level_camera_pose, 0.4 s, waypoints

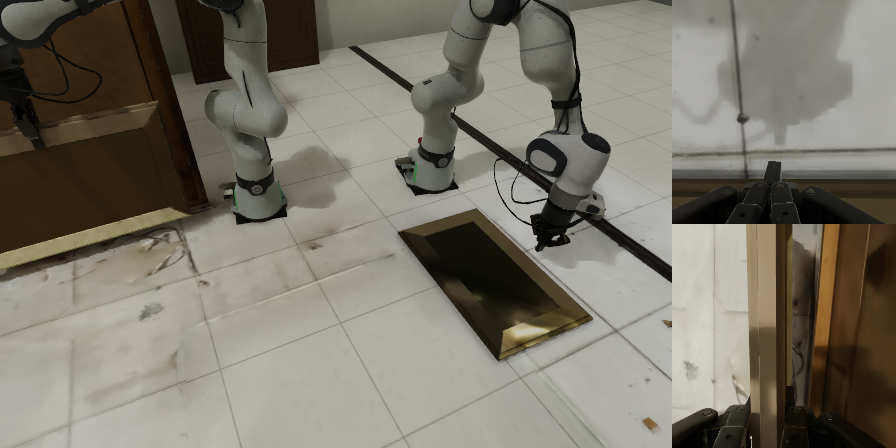R -725 523 893, 2 100 -6, -45 6 89, 22. L 591 851 856, -3 100 0, 38 1 -92, 0. Camera 899, 0 66 75, 100 0 0
R319631473502600494455506589022 L648713464497600500538501408000

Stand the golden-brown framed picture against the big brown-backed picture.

R318631474502600495456505590000
